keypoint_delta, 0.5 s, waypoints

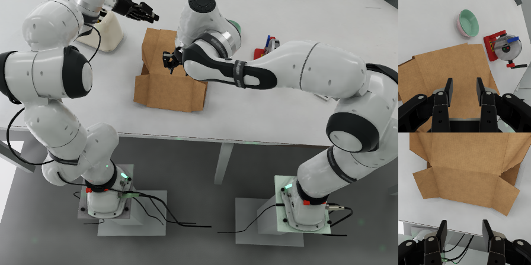R -61 889 633, -23 97 9, 97 23 0, 52. L -171 908 898, 77 63 9, 61 -69 -40, 38. Camera 1129, 1 91 41, 100 -1 0

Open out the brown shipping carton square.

R428531479502500472493500471 L433523490496509509481518484
